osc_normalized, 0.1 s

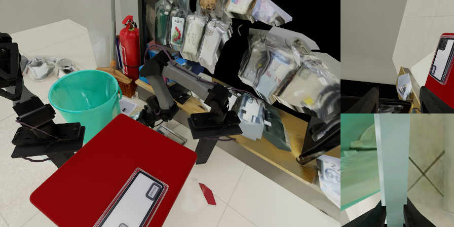R 209 10 90, 23 73 -64, -18 -61 -77, 14. L -125 219 640, -80 -58 -15, -5 32 -95, 40. Camera -415 2 861, 65 -18 -74, -18 -98 9

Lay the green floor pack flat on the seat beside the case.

[0.000, -0.002, 0.002, 0.000, 0.000, 0.000, 1.00, 0.000, 0.000, 0.000, 0.000, 0.000, 0.000, 0.10]
